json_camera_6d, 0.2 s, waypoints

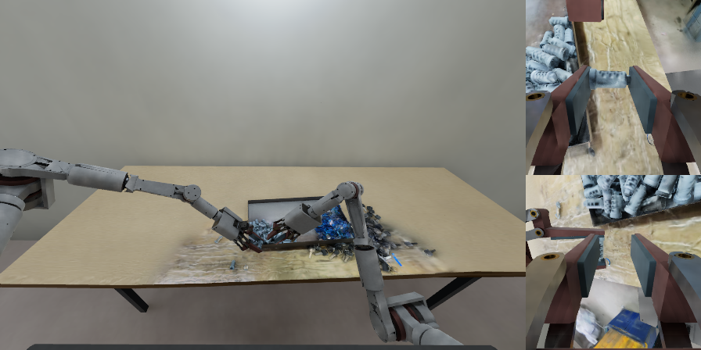R 41 233 658, -58 60 55, 80 55 24, 28. L -15 262 668, 71 63 32, -14 57 -81, 32. Base. Head 0 36. Camera 679, 0 -81 -59
{"right": {"position": [0.041, 0.233, 0.658], "rotation": [0.155, -0.577, 0.802, 0.797, 0.552, 0.244], "gripper": 0.028}, "left": {"position": [-0.015, 0.262, 0.668], "rotation": [0.690, -0.528, -0.495, -0.139, 0.575, -0.806], "gripper": 0.032}, "base": [0.000, 0.000, 0.000], "head": [0.000, 0.628]}

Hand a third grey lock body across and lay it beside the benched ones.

{"right": {"position": [0.049, 0.231, 0.664], "rotation": [0.163, -0.576, 0.801, 0.832, 0.517, 0.203], "gripper": 0.032}, "left": {"position": [-0.026, 0.266, 0.666], "rotation": [0.722, -0.496, -0.482, -0.137, 0.580, -0.803], "gripper": 0.000}, "base": [0.000, 0.000, -0.001], "head": [0.000, 0.627]}
